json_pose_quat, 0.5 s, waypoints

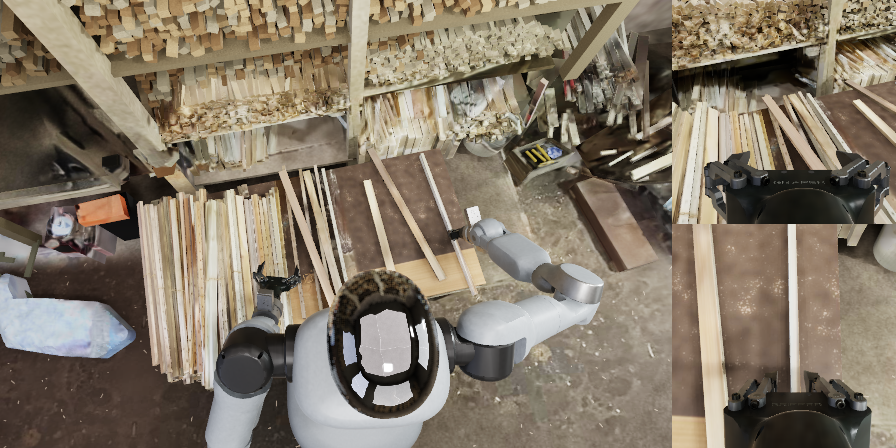R 439 -394 59, 34 8 -94, 21 -98 0, 31. L 302 226 267, 82 -11 -57, -15 -99 -2, 102. Camera -37 49 1579, 33 0 -94, -5 -100 -1
{"right": {"position": [0.439, -0.394, 0.059], "rotation": [0.021, -0.979, -0.103, -0.175], "gripper": 0.031}, "left": {"position": [0.302, 0.226, 0.267], "rotation": [0.025, 0.883, -0.070, 0.464], "gripper": 0.102}}

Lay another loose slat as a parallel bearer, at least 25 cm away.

{"right": {"position": [0.440, -0.401, 0.055], "rotation": [0.021, -0.979, -0.103, -0.174], "gripper": 0.030}}
